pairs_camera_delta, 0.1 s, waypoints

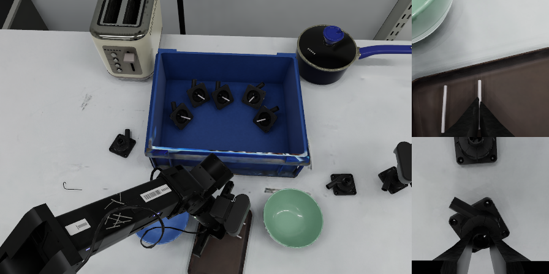R 445 89 742, -14 39 91, 7 -91 40, 18. L 54 212 738, 49 59 64, -45 80 -40, 1. Camera 776, 0 -44 -90

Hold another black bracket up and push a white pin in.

R: position x=-63 y=+2 z=-29 rotation rx=+2.3 ry=-13.7 rz=+8.5 grip=-18 | L: position x=+0 y=-42 z=-48 rotation rx=+1.5 ry=+3.7 rz=-1.6 grip=-1
